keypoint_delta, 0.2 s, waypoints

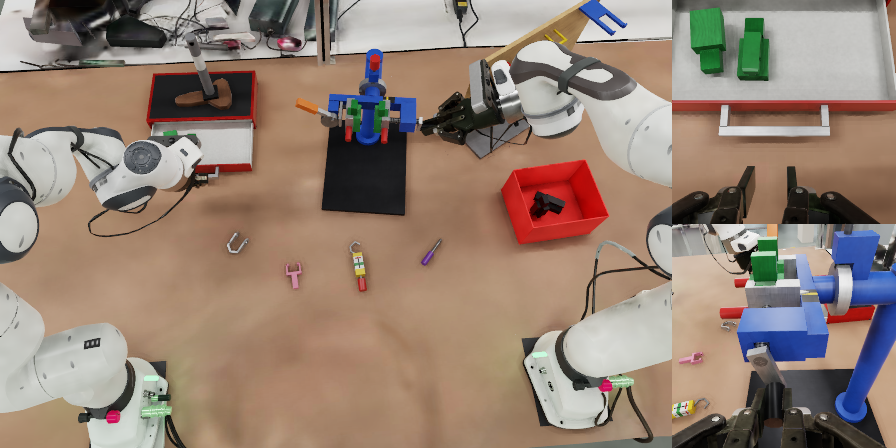R 206 978 683, -83 55 6, 8 0 100, 18. L -397 1187 650, 0 94 34, 100 -1 3, 30. Camera 1267, -1 91 41, 100 1 0

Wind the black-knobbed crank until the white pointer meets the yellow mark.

R498501497502500519499500483 L500500500495500500504500500
